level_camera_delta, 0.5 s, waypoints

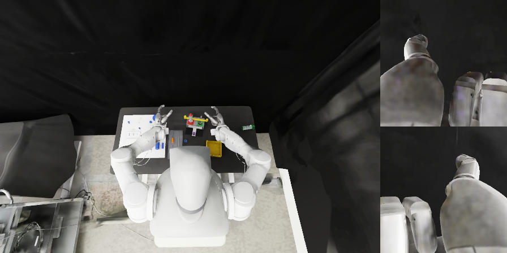R 132 1079 554, -82 3 57, -50 -50 -70, 94, tips -55 -43 200, -57 -153 198, -19 -77 100, 0 -79 94, 19 -84 81. L -172 1077 569, 74 7 67, -62 46 64, 95, tips -58 48 199, -60 159 197, -17 76 101, 2 78 95, 22 81 85. Camera 1268, -1 93 37, 100 1 0

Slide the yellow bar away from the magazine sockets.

R455537472509447432500
